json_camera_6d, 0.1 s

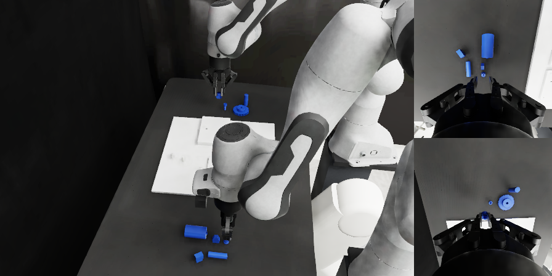R 45 -178 1422, 0 78 63, 99 9 -11, 14. L 55 238 993, 0 76 64, 11 -64 76, 32. Camera 880, 0 -77 -64
{"right": {"position": [0.045, -0.178, 1.422], "rotation": [0.138, -0.625, 0.768, 0.990, 0.088, -0.106], "gripper": 0.014}, "left": {"position": [0.055, 0.238, 0.993], "rotation": [-0.994, -0.070, 0.086, 0.111, -0.641, 0.760], "gripper": 0.032}}

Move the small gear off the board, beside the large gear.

{"right": {"position": [0.069, -0.195, 1.449], "rotation": [0.113, -0.640, 0.760, 0.994, 0.072, -0.086], "gripper": 0.000}, "left": {"position": [0.055, 0.238, 0.993], "rotation": [-0.994, -0.071, 0.084, 0.110, -0.641, 0.760], "gripper": 0.032}}
